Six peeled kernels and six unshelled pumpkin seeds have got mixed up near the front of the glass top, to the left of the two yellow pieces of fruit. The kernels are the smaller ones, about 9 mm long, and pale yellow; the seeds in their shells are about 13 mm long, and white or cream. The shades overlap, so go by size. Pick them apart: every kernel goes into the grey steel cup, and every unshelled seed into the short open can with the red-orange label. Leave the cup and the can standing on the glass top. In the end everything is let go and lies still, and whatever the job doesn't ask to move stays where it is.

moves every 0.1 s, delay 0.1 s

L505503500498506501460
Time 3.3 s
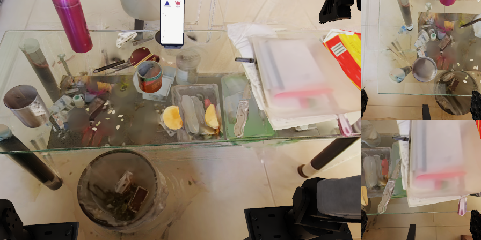C557 R573564347499588547600499505094 L410565335496588548600500508094

L511505501496512503460
L522513502494518504460
L534519503491523505462
L539525501491523505472
L538530501490521506490
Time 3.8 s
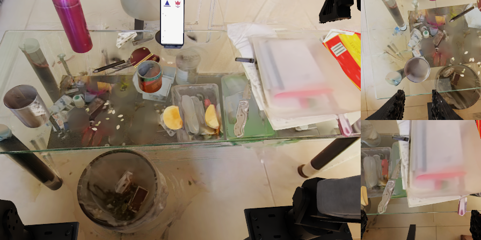C557 R573564347499588547600499505094 L419568336503590544599503487018

L531528501492517506500
L529526504494516506500
L529527506495516506500
L527527506495515505500
L527530507495516505500
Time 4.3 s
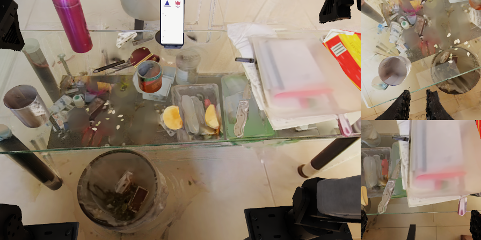C557 R573564347499588547600499505094 L433579336507594533593506464017

L527531507496517506500
L526530506496516505500
L525532506496517505500
L524534507496517505500
L523533506496517505500
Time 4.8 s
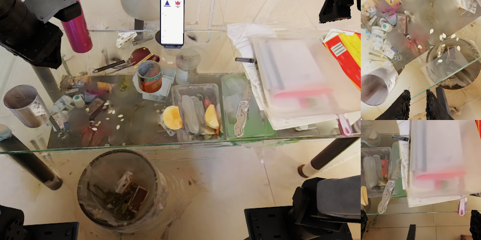C557 R573564347499588547600499505094 L443589337508596526584507447017

L522536505495517505500
L521538505495518505500
L518537503496517505500
L517540503495518505500
L515541502496519505500
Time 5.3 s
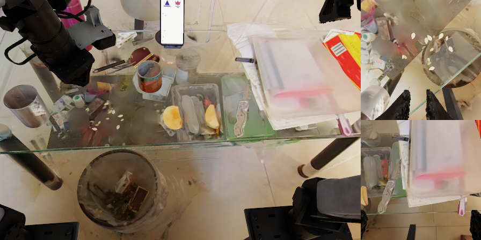C557 R573564347499588547600499505094 L451603339508598517571506430017

L513540502496518505500
L510538501495519505500
L508533501495518505500
L506529500496517504500
L504524497496514504500
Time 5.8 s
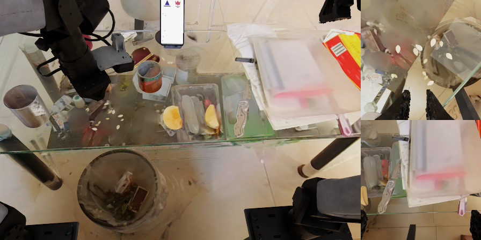C557 R573564347499588547600499505094 L456617340506599510556505417017

L502520496495514504500
L501518496495514504500
L500517495494514504500
L500515495495513504500
L500514494495512504500
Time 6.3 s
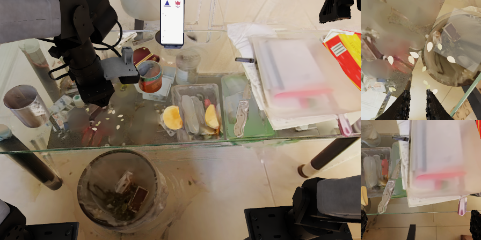C557 R573564347499588547600499505094 L456623341504600506543504410017

L501510495496509503500
L500510494495511504500
L500511494494514504500
L500509495494512504500
L500506495495508503500
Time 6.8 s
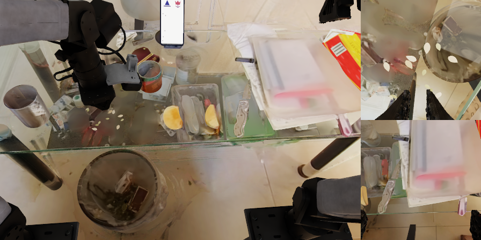C557 R573564347499588547600499505094 L456628341502600502531502405017

L500501496497505502500
L500499496498504502500
L500499496498503502500
L500499496498503502500
L500499496497502502500
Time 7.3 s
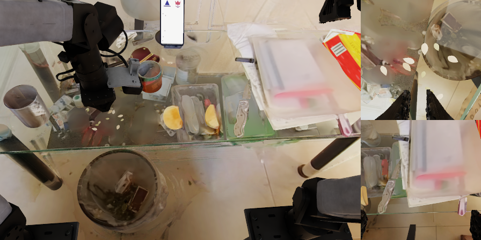C557 R573564347499588547600499505094 L457628341501600502528502404017

L499500495497501501500
L498501494497501501500
L497502493497500501500
L498501495
L499501496
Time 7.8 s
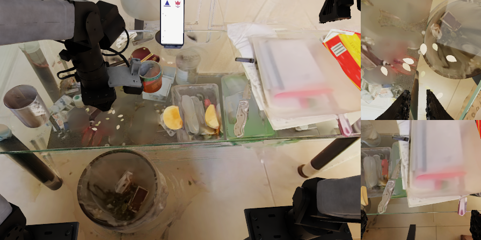C557 R573564347499588547600499505094 L457627341500600501526501404017

L499501498
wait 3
L500507498500502500500
L500512497500505500500
L500519497500508500500
L501522500501510500500
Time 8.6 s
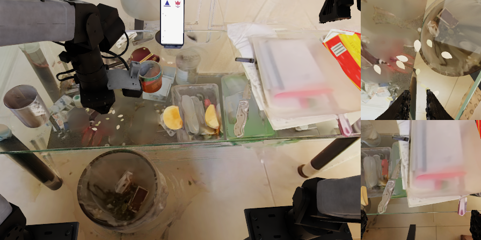C557 R573564347499588547600499505094 L456629339499600499525499403017

L502518504502509499500
L503515507504508498500
L503513507504507498500
L503511506504506498500
L503508506503504499500
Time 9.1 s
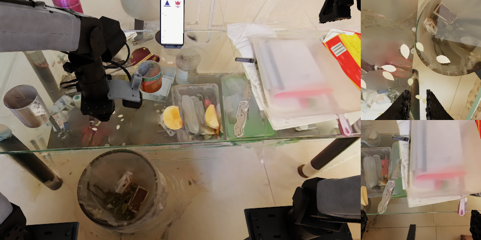C557 R573564347499588547600499505094 L456635338498600497515497401017

L503505506503503499500
L503504506503502499500
L502503506503501499500
L503505506503501499500
L502507504503501499500
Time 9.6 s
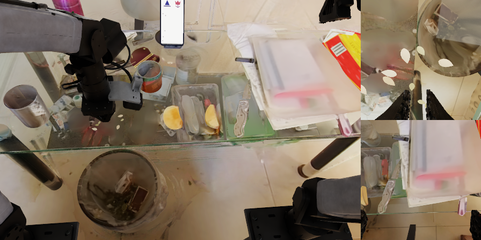C557 R573564347499588547600499505094 L456636339499600498514499401017

L501509502
L500509501
L501507502
L501506502
L500505501
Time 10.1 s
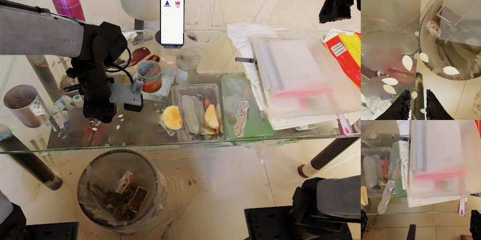C557 R573564347499588547600499505094 L456638339500600499513499401017

L500504500
L500504500
L500504500
L500504500
L500504500
L500504500
L500504500
L500504499
L500503499
L500503499
L499504499
L500504499
L500503499500500500483
L499503499500500500482
L500503498499500500495
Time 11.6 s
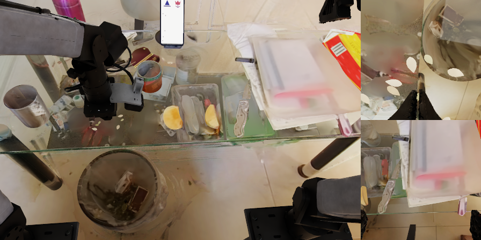C557 R573564347499588547600499505094 L456638340499600501513501401004

L500503497
L500503497
L500503498
L500496498
L500489498
L498471498499497500497
L496453498499494500497
L488435499500491499497
L481421500501487499497
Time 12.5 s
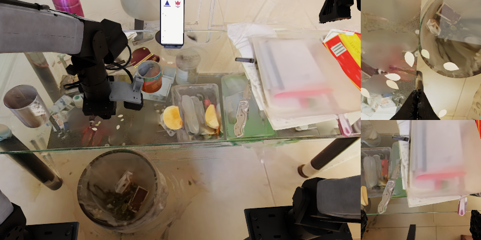C557 R573564347499588547600499505094 L456633340498600499514499401003

L465423496501486499497
L450432492499484499497
L444451487497485500497
L447464486497489500497
L454470488498492499497
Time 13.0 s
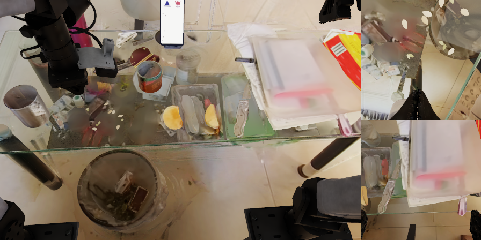C557 R573564347499588547600499505094 L440615341498600500532500405003

L456474491500493499497
L455475493502493499497
L456476495503494499497
L456482495503494499497
L457487495502494499497
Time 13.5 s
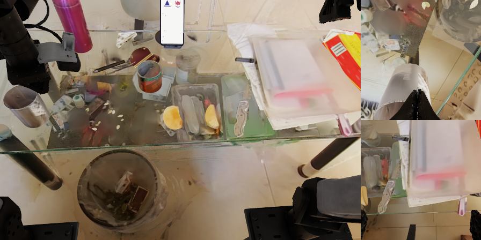C557 R573564347499588547600499505094 L423614341499600498541498409003

L460491495502494499497
L474503496503494499497
L487512498503494499497
L496517500503494499497
L497510504504494500497
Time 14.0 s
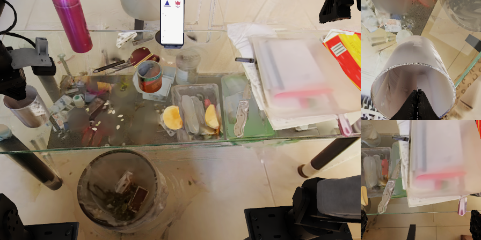C557 R573564347499588547600499505094 L412618338499600496548497412003

L496507507505492500497
L496506506504491500497
L496507505503491500497
L496506504502491499497
L496505504502492499497
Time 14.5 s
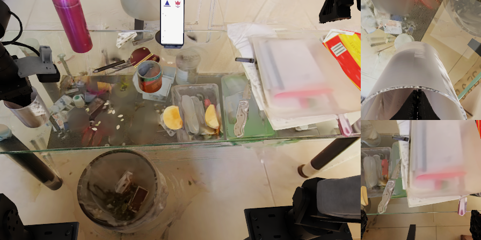C557 R573564347499588547600499505094 L412624339499600498552499414003

L497502503502493499497
L497502502502492499497
L497502502502491499497
L497502502501491499497
L496500502501492499497
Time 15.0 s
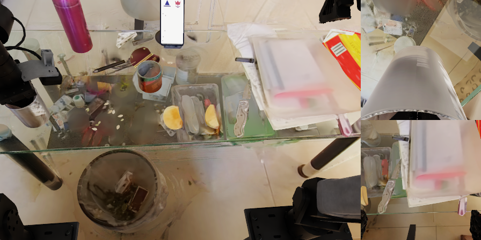C557 R573564347499588547600499505094 L412627339499600499556499417003

L496498502501494499497
L497496502501495499497
L497496501501495499497
L497496501501495499497
L497495501501495499497
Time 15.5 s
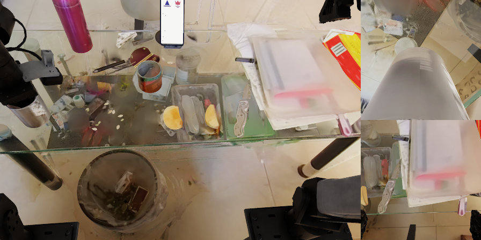C557 R573564347499588547600499505094 L412628339499600499558500418003

L497496501501496499497
L499496501
L500496501
L501496501
L501496501
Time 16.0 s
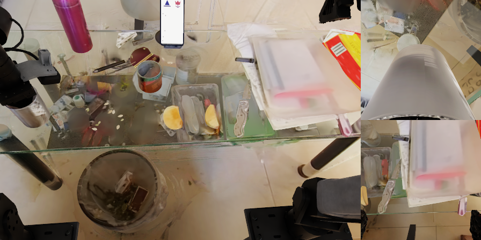C557 R573564347499588547600499505094 L411628339499600499561500421003

L500496501
L500496501
L500496501
L500496501
L500497500
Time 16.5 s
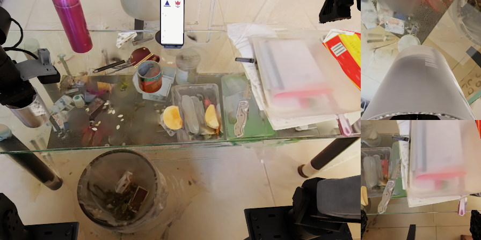C557 R573564347499588547600499505094 L411627339500600499561500421003

L500498499
L500498499
L500498499
L500498499
hold
hold
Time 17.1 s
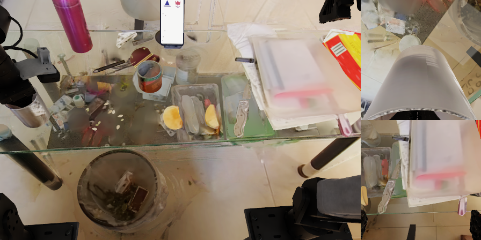C557 R573564347499588547600499505094 L411627339500600499561500421003

hold
hold
L500499500500501500514
L500499500500501500507
hold
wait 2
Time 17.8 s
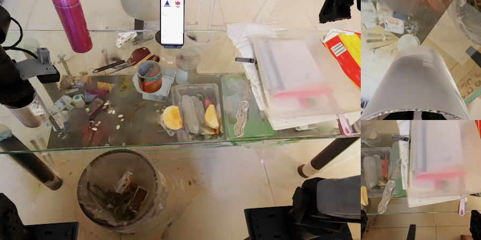C557 R573564347499588547600499505094 L411627339500600499561499421010

hold
hold
L500491500500497500500
L500482500500494500500
L502463500501490501500
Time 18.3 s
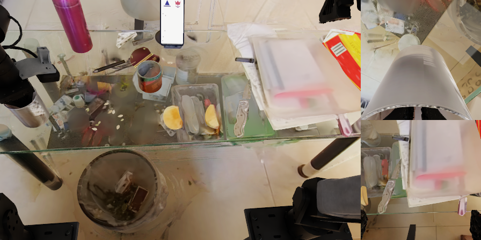C557 R573564347499588547600499505094 L411625340500600500561500421010

L505450498500488500500
L520457493498487500500
L534471488496488499500
L543488484494489499500
L545500486494489499500
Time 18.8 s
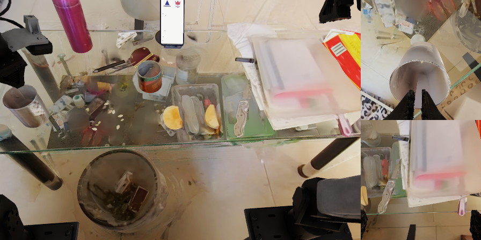C557 R573564347499588547600499505094 L416609341499600504569503428010

L544506490497487500500
L545510492498486500500
L545516492498486500513
L544522492498486500513
L543524495499486500507
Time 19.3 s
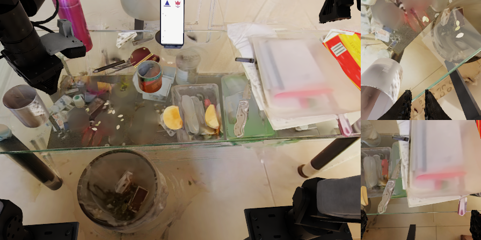C557 R573564347499588547600499505094 L436610336499600499576500435022

L543527499501486500500
L543530501502486500500
L543534502501486500500
L541539502500486500500
L540544503500486500500
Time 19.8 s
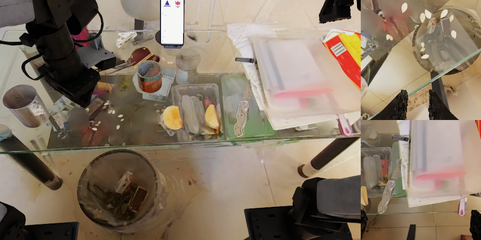C557 R573564347499588547600499505094 L450615334500600500582500443022

L537545502499487501500
L528537503500489501500
L521536504501489500500
L514537503501490500500
L512539502500491501500
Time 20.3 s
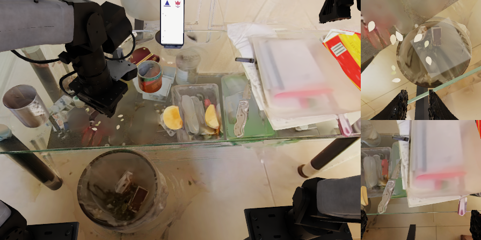C557 R573564347499588547600499505094 L461624333501600500588500453022

L512537501499492501500
L511530501499494501500
L508528501500495501500
L506527500500495501500
L505529499499495501500
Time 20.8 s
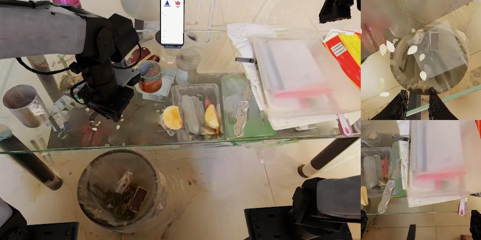C557 R573564347499588547600499505094 L463630334501600501591499459022

L504528498499496502500
L504524498499497502500
L504521498499498502500
L504520498
L503520497
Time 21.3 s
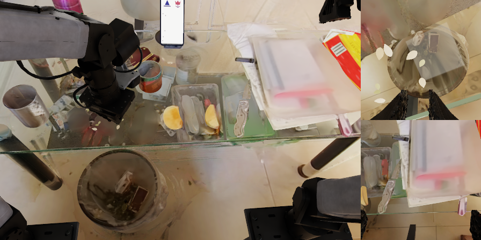C557 R573564347499588547600499505094 L463632334501600501593499462022

L503523497
L501522497
L500516500
L501509503
L500506503
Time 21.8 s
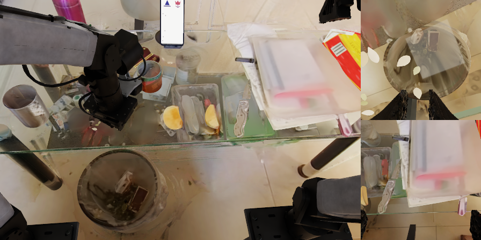C557 R573564347499588547600499505094 L464637333500600499593500463022

L500506501
L499505500
L499505499
L499505499
L499505499
L499504500
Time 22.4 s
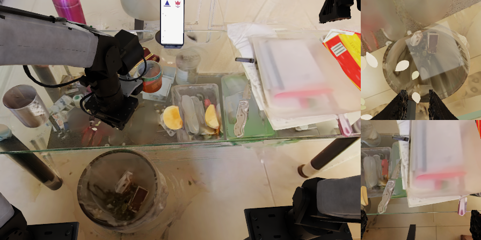C557 R573564347499588547600499505094 L465638333500600500593499463022

L499502500
L499502500
L499502499
L499502499
L499502499
L499502499
L499502499
L499502499
L499502499
L499502499
L499502499499500500478
L499502499499500500478
L499502499499500499492
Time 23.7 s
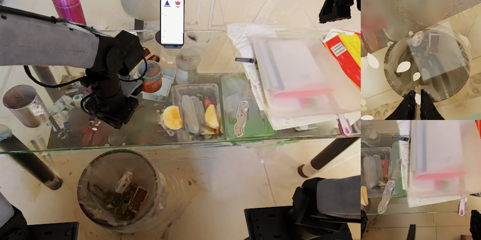C557 R573564347499588547600499505094 L464638334499600501593501463005

L499502499499500500495
L499502498499500500495
L499502498498500500495
L500495498
L500488498
L501471501
L502455503
L507438512
L510429518500501498495
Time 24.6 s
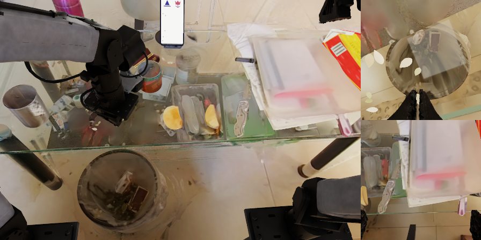C557 R573564347499588547600499505094 L465632336499600500593501463006

L511439522
L511455521497502501495
L508470517494502502495
L509477520495502502495
L511477524496502500495
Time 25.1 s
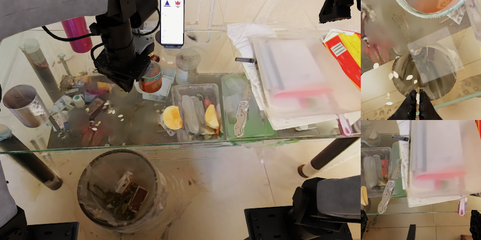C557 R573565347499588547600499505094 L473618350499600502593501463006

L512478526498502500495
L512482527499502499495
L512486527500502498495
L511488526501502498495
L509493522501502498495
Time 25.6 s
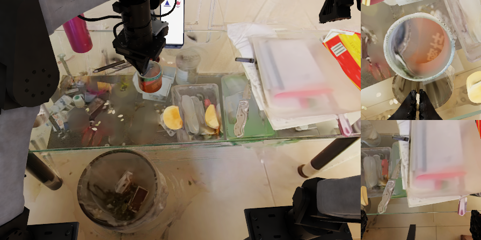C557 R573565347499588547600499505094 L480618363500600503592501462006

L507497517501503498495
L504498513501503498495
L502494508501502498495
L501493505501502498495
L500492504501502498495
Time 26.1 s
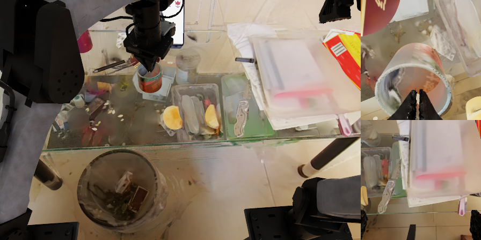C557 R573565347499588547600499505094 L483624369500600503592501461006

L500493504
L500494504500502498495
L500496504
L500494504
L501492504501502498495
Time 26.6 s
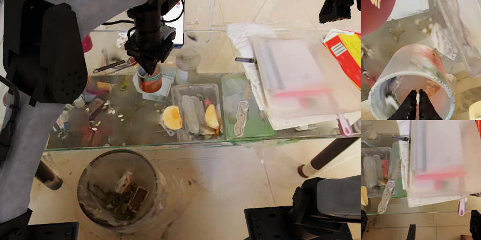C557 R573565347499588547600499505094 L483627369498600500592502460006

L501493504
L501493505501501498495
L500491505501501497495
L500489505501501497495
L501486505502501497495
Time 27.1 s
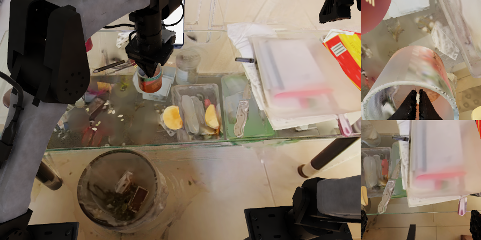C557 R573565347499588547600499505094 L483629369497600499591502460006

L501484505503501497495
L501484505503501497495
L501485504502501497495
L500487503502501497495
L498490501
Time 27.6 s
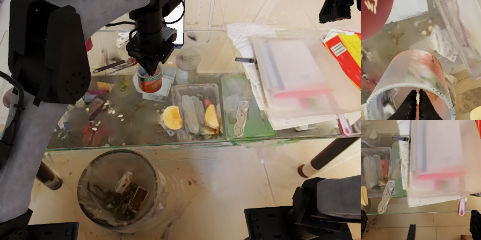C557 R573565347499588547600499505094 L484627371500600502591501458006

L497494498
L497494497
L499494497
L499495497
L499495497
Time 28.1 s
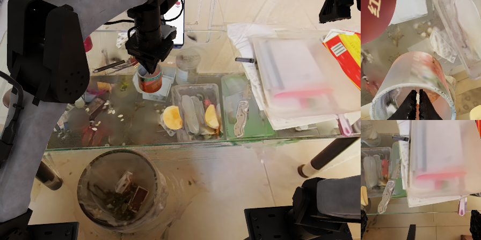C557 R573565347499588547600499505094 L483627371500600501591500458006

L499495498
L500495499
L500496500
hold
hold
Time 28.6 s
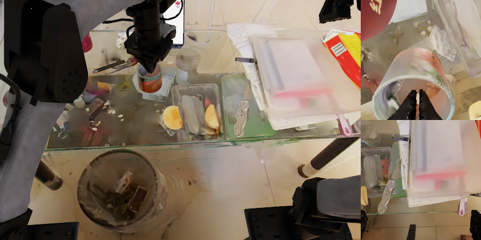C557 R573565347499588547600499505094 L483626370500600501591500458006

hold
hold
L500500500500500500514
L500500500500500500508
L500500500500500500506
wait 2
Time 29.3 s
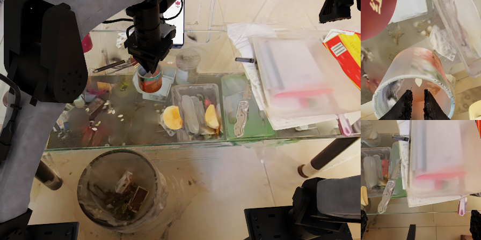C557 R573565347499588547600499505094 L483626370500600501591500458014

hold
hold
L500491500501500499507
L500481500503501499507
L494464497505502498500
L489450494506503497500
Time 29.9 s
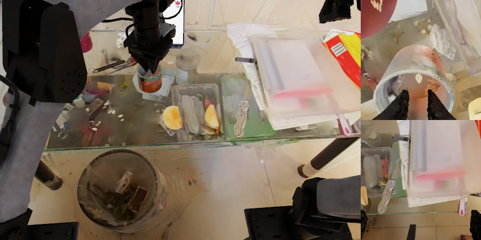C557 R573565347499588547600499505094 L483622369501600502591500458020

L477462487503503499500
L467484480497502502500
L461507476491502505500
L463523479492503504500
L466529480495504503500
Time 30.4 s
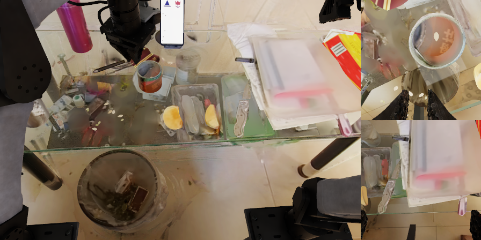C557 R573565347499588547600499505094 L470613361499600499590500457020

L469526483500504500500
L484513500506503498500
L487515506509503497500
L487523506508504497500
L481532499506504498500
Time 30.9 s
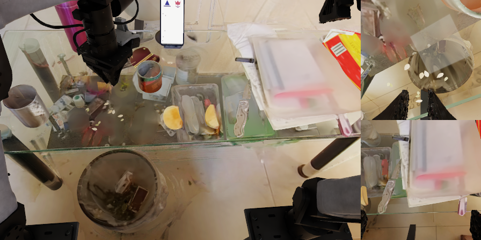C557 R573565347499588547600499505094 L460620352498600494589499455020

L486525505506503498500
L492523511507503498500
L498521514508503498500
L499523511506503499500
L498522510505502499500
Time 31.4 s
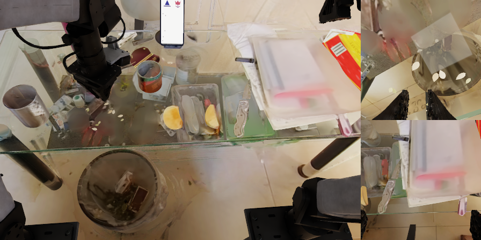C557 R573565347499588547600499505094 L454629349499600495588499452020

L499516512506501499500
L500515512505501499500
L501514511504501499500
L501514511504502500500
L500515509503501500500
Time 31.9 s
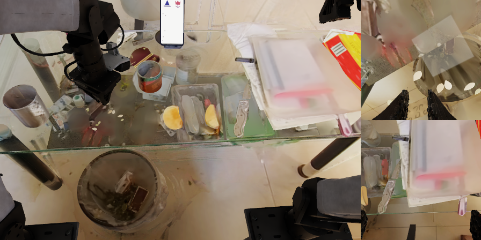C557 R573565347499588547600499505094 L453633349499600497587499451020

L500514508
L500512508
L500511507
L500511507
L499514506
